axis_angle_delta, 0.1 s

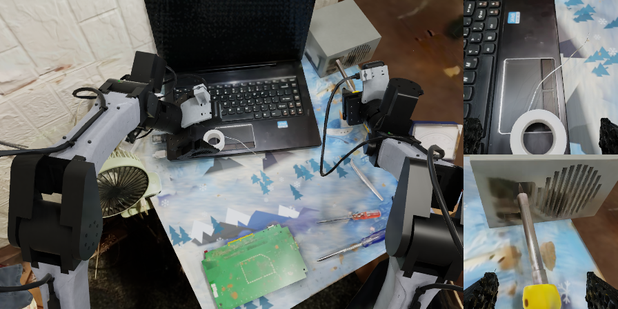R 587 -296 57, 87 10 -48, 18 -98 12, 62. L 455 34 79, 9 -75 -66, -99 -10 -2, 83. Camera 59 -18 815, 43 1 -90, 3 -100 0

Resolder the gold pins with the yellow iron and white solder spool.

right position: 0.2 -0.1 -0.8; rotation: -0.10 -0.95 0.30 0.9; gripper: 6.1
left position: -0.1 -0.6 -1.6; rotation: -0.65 0.75 0.10 1.0; gripper: 8.1
